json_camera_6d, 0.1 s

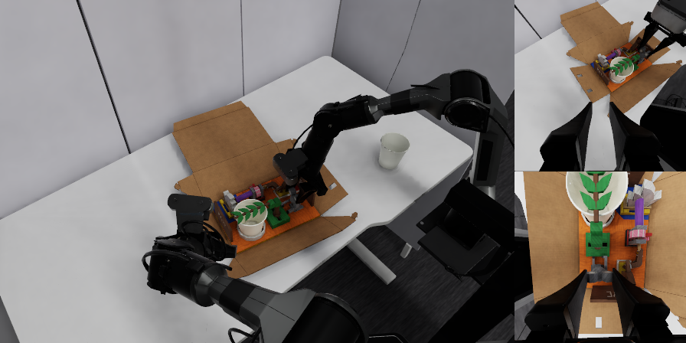R 93 51 1007, -27 74 62, -47 -66 58, 39. L -103 134 813, 9 1 100, 99 10 -9, 26. Camera 879, 0 -64 -76
{"right": {"position": [0.093, 0.051, 1.007], "rotation": [-0.840, 0.134, -0.526, -0.471, -0.662, 0.583], "gripper": 0.039}, "left": {"position": [-0.103, 0.134, 0.813], "rotation": [0.105, -0.994, 0.000, 0.991, 0.104, -0.088], "gripper": 0.026}}

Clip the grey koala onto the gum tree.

{"right": {"position": [0.086, 0.045, 1.002], "rotation": [-0.832, 0.115, -0.543, -0.464, -0.681, 0.567], "gripper": 0.000}, "left": {"position": [-0.103, 0.134, 0.813], "rotation": [0.105, -0.994, 0.000, 0.991, 0.105, -0.087], "gripper": 0.026}}
